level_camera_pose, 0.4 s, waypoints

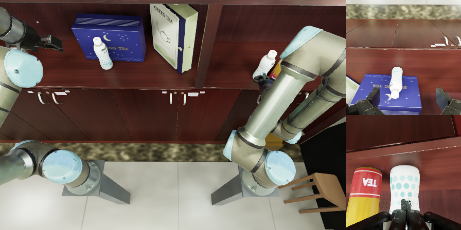R 509 856 711, 23 41 88, -97 0 26, 1. L -448 536 561, 1 88 47, -100 2 0, 87. Camera 947, 1 88 48, 100 -1 0
R627714428523541588403500526001 L388634390501588547400502500087

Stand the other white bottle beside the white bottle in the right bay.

R626712427526542587404500529000 L388634390501588547400502500088
